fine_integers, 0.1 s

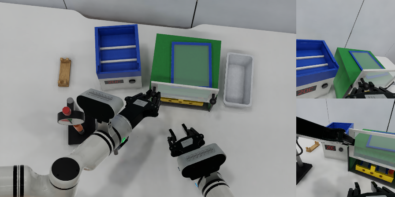R 342 -49 92, 72 41 -57, 49 -87 0, 29. L 413 28 149, 74 -44 -50, -28 -89 35, 17. Camera 115 3 1025, 31 4 -95, 12 -99 0
34224,-4914,9187,-24984,-6594,-13157,2882,41280,2776,14935,23837,-1305,12172,1672

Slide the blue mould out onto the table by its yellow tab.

34219,-4912,9171,-24979,-6587,-13166,2831,41377,2787,16584,23802,-1318,12208,0
